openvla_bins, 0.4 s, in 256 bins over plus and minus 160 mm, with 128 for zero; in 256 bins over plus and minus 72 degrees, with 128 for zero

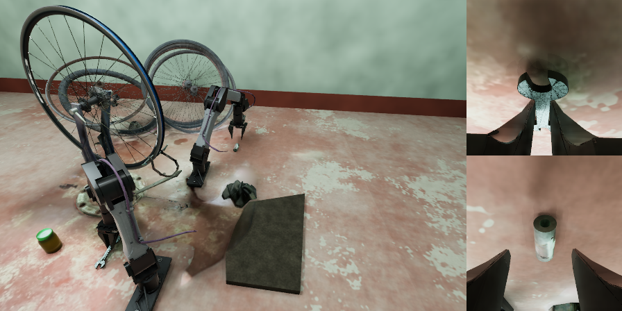R 23 -116 1581, 1 86 50, 98 8 -17, 58. L -461 336 951, -1 89 45, 99 8 -13, 13. Camera 817, 0 -84 -54

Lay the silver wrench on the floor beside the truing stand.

128 128 128 128 128 128 171 128 128 128 129 128 128 0
